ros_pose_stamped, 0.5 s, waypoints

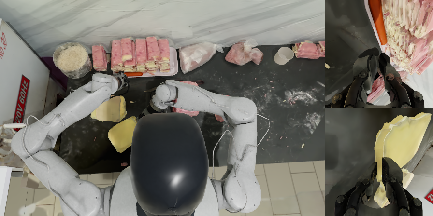R 334 94 22, -37 57 -74, -40 62 68, 8. L 556 156 94, 56 -25 -79, 76 -21 61, 0. Camera 35 0 1082, 34 -2 -94, -6 -100 0
right_pose: {position: {x: 0.3340, y: 0.0944, z: 0.0218}, orientation: {x: 0.263, y: -0.894, z: -0.348, w: 0.104}}
right_gripper: {position: 0.0077}
left_pose: {position: {x: 0.5559, y: 0.1564, z: 0.0941}, orientation: {x: 0.762, y: 0.560, z: 0.159, w: 0.282}}
left_gripper: {position: 0.0000}

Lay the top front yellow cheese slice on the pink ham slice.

right_pose: {position: {x: 0.3325, y: 0.0886, z: 0.0656}, orientation: {x: 0.237, y: -0.880, z: -0.398, w: 0.108}}
right_gripper: {position: 0.0000}
left_pose: {position: {x: 0.5562, y: 0.1562, z: 0.0937}, orientation: {x: 0.763, y: 0.560, z: 0.158, w: 0.282}}
